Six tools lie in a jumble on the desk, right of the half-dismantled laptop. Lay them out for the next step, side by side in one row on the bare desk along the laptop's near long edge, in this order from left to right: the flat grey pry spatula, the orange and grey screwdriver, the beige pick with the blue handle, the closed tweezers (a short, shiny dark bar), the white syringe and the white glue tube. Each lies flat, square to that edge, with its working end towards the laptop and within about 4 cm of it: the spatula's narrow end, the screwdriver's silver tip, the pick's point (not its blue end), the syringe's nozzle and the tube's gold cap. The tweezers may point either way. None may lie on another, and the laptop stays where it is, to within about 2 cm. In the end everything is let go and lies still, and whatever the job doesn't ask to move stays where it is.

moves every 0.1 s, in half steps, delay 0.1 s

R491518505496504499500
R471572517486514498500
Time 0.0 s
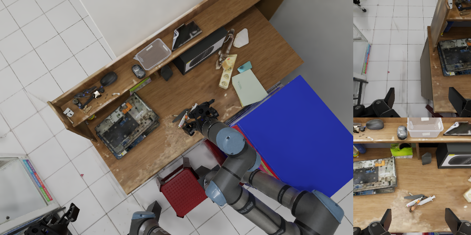C581 R514732292471587540580500560087 L381735194474588540580497560087

R446650529472530497500
R431740537456550495500
R444714531461544493500
R452772522453558490500
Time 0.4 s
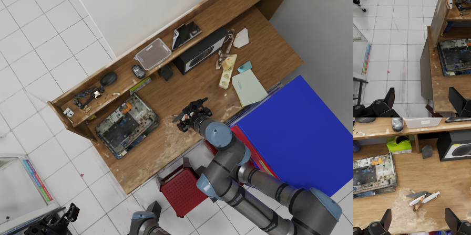C581 R508746295475591534586504551087 L381735194474588540580497560087

R471706513465544492500
R486760500457558489500
R508794479452568484500
R512742478460556485500
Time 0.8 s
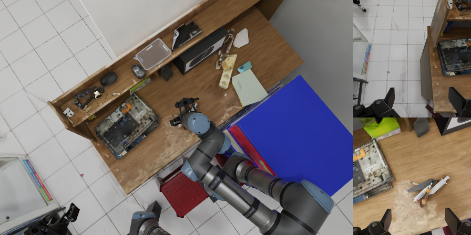C581 R503775297485596522595508530087 L381735194474588540580497560087

R533754461460560483500
R545728451465556482500
R544690453470548485500
R537634462480536488500
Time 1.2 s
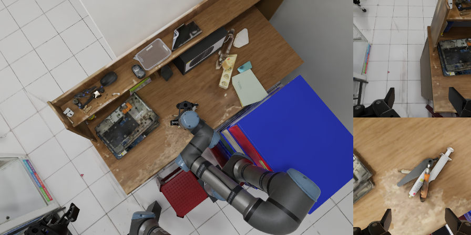C581 R506806293495600507600504505087 L381735194474588540580497560087

R525582474487522492500
R514542486493512495500
R507520493496506497500
R503510496
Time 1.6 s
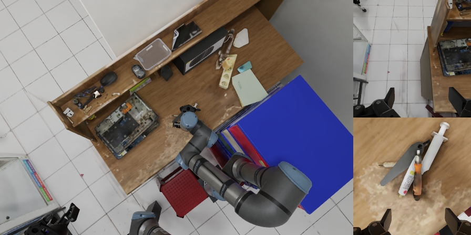C581 R510819289500600501600500493087 L381735194474588540580497560087

R502504498
hold
hold
hold
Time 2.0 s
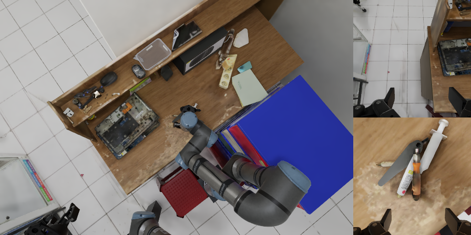C581 R510820289500600500600500492087 L381735194474588540580497560087

hold
R500512502500500500460
R502524502500500500460
R502534502500500500460
R504542503
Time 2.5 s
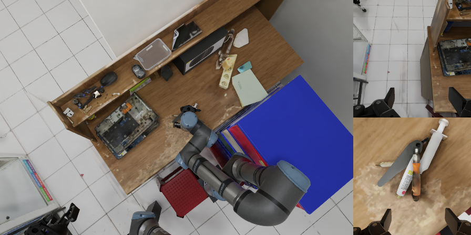C581 R510821289500600500600500491081 L381735194474588540580497560087

R502536502500500500460
R502526502500500500468
R500516502500500500480
R500520500500500500480
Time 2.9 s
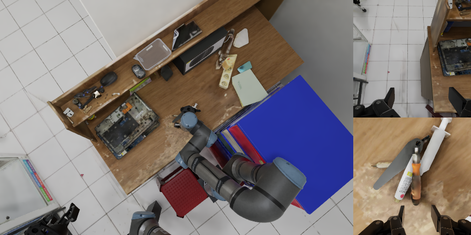C581 R510825290500600500600500491043 L381735194474588540580497560087

R500528500500500500488
R500536500
R500540500
R500540500
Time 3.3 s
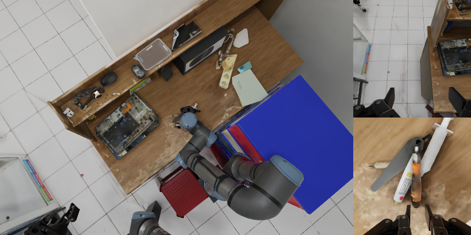C581 R510828290500600500600500491027 L381735194474588540580497560087

R500538500
R500532500
R500526500
R500520500
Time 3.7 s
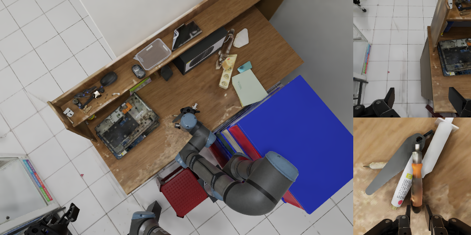C581 R510833290500600500600500491027 L381735194474588540580497560087

R500514500
R500510500
R500506500
hold
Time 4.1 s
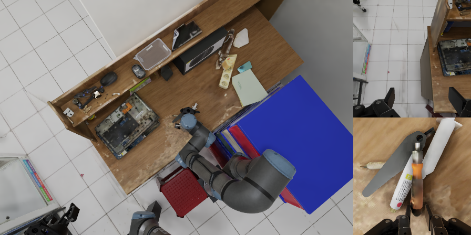C581 R510835290500600500600500491027 L381735194474588540580497560087

R500502500500500500473
R500502500500500500473
R500502500500500500473
hold
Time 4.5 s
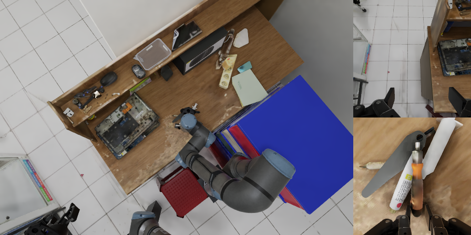C581 R510835290500600500600500491024 L381735194474588540580497560087

R500500500500500500480
R500500500500500500480
R500488500500500500480
R500476500
R500460500
R498444502
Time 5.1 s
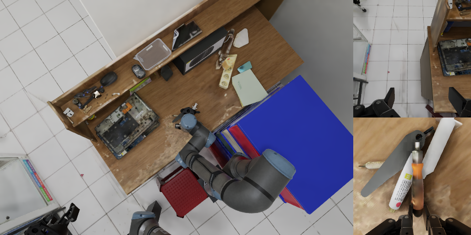C581 R511834289500600500600500491020 L381735194474588540580497560087

R498452502
R498464502
R498478502
R498486502
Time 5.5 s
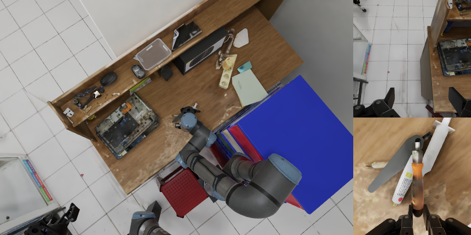C581 R511829289500600500600500491020 L381735194474588540580497560087

R498492502
R500498500
hold
hold
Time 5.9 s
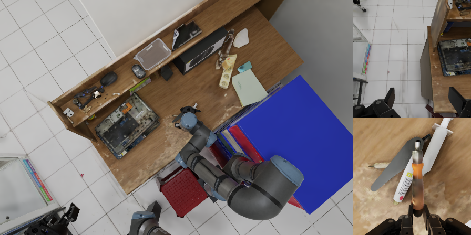C581 R510827290500600500600500491020 L381735194474588540580497560087

R500504500
R500504500
R502504498
R502504498
hold
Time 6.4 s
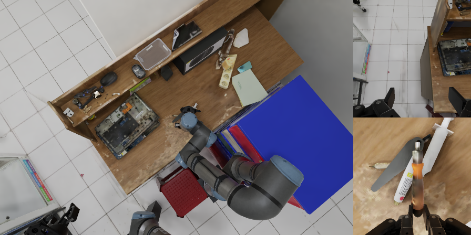C581 R510828290500600500600500491020 L381735194474588540580497560087

hold
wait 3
R486500498500496500490
R452500486500486500490
R400502465500470500490
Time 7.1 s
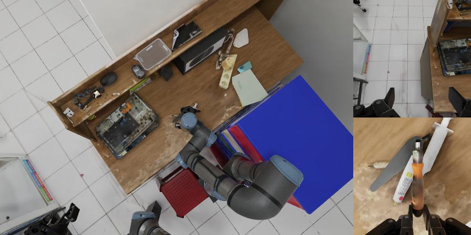C581 R510828289500600500600500492020 L381735194474588540580497560087

R342504437500452500490
R292506398500436500490
R256510357500422500490
R302508375500438500490
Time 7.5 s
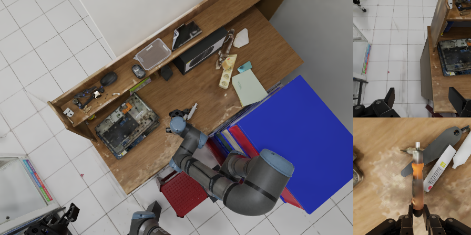C581 R494829283500600500600500509020 L381735194474588540580497560087

R297510342500432502490
R300512312500430502490
R346510344500444502490
R348512320500440502490
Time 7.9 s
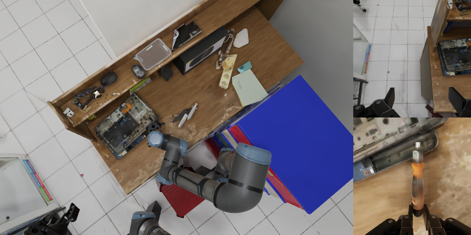C581 R469830265500600500593500537020 L381735194474588540580497560087

R363514313500442500490
R377514313500444500490
R405512342500454500490
R438508388500468500490
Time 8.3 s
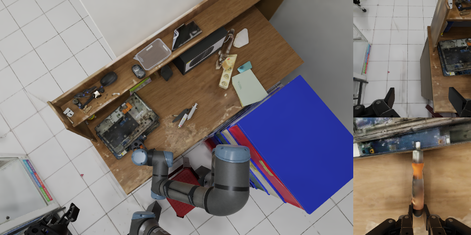C581 R452832243500600500581500558020 L381735194474588540580497560087

R463504431500480500490
R480502464500490502490
R489500482
R493498491
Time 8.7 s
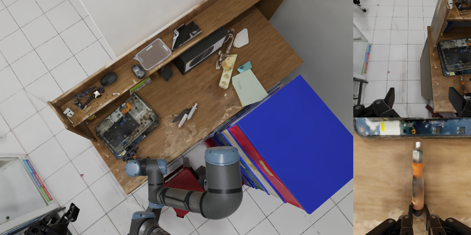C581 R446832233501600500575500566020 L381735194474588540580497560087

R497498495
hold
hold
hold
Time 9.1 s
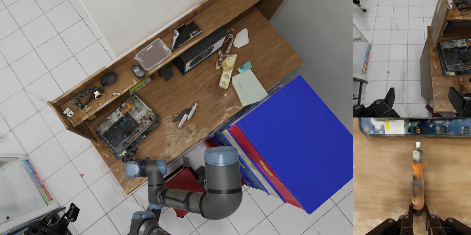C581 R446832232500600500574500567020 L381735194474588540580497560087

hold
R500508502
R500514502
R500516502
R502516502
R502514500
R502512500
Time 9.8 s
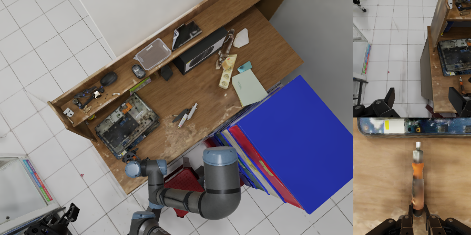C581 R446834232499600499574501567020 L381735194474588540580497560087

R500510500
R500508500500500498514
R500506500500500498513
R500504500500500498513
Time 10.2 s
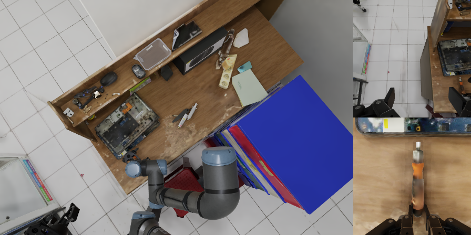C581 R446835232500600499574501567020 L381735194474588540580497560087

R500502500500500498513
R500490500500500500511
R500478500
R500460502
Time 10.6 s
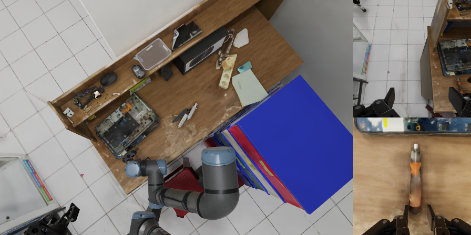C581 R446835232500600500574500567033 L381735194474588540580497560087

R498446502
R498454502
R500466500
R500478500
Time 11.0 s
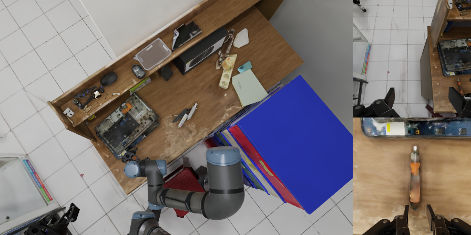C581 R446830232500600500574500567033 L381735194474588540580497560087

R500488500
R500492500
R500496500
R498496500
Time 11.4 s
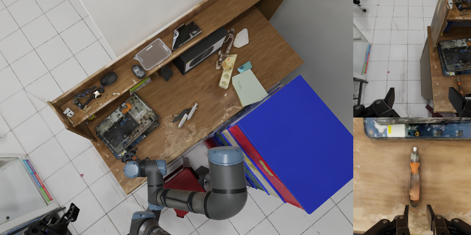C581 R446828232500600500574500567033 L381735194474588540580497560087

R498498500
R500500500
hold
R506502515500506500500
R520502552500520500500
R543502605500544500500
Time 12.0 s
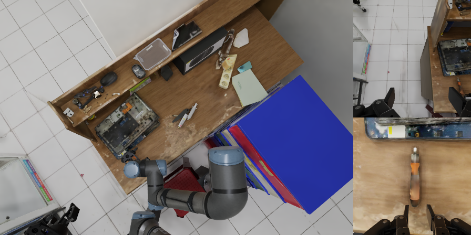C581 R446828232500600499575501566033 L381735194474588540580497560087

R578502661500570498500
R617502710500596498500
R602502675500582498500
R636502693500596498500
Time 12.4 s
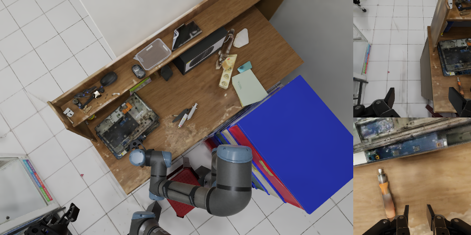C581 R453828249500600500589500546033 L381735194474588540580497560087

R667504701500606500500
R642504658500586500500
R669504662500596500500
R685504653500600500500
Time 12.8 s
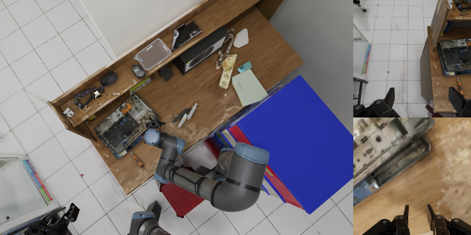C581 R470828272500600500600500507033 L381735194474588540580497560087

R699504645500604500500
R692504624500596500500
R657504591500576500500
R608502557500552500500
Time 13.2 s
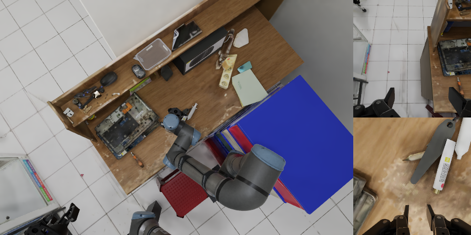C581 R492828289500600500594500467033 L381735194474588540580497560087

R566502531500530498500
R534502514500516498500
R517502507500508498500
R510502502
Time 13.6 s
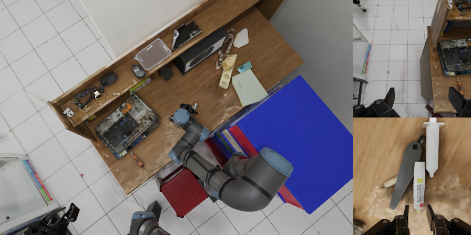C581 R502828295500600500588500452033 L381735194474588540580497560087

R506502501
R504502501
hold
hold
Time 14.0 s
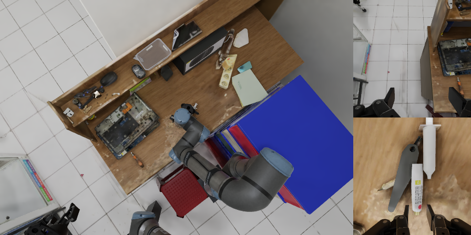C581 R502828295500600500587500450033 L381735194474588540580497560087

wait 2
R498512498
R498524498
R498534500
R498538500
R498538500
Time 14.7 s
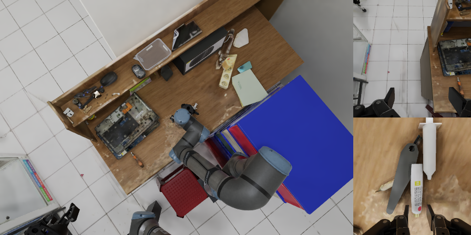C581 R503831295500600500587500450033 L381735194474588540580497560087

R498530500
R498524500
R498518500
R498512500
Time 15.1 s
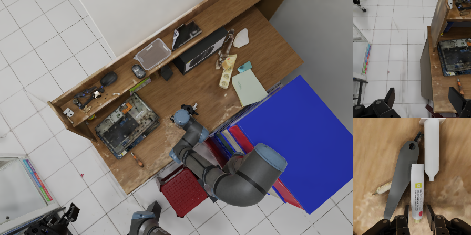C581 R503834295500600500587500451033 L381735194474588540580497560087

R498508500
R500506500
hold
R500502500500500502467
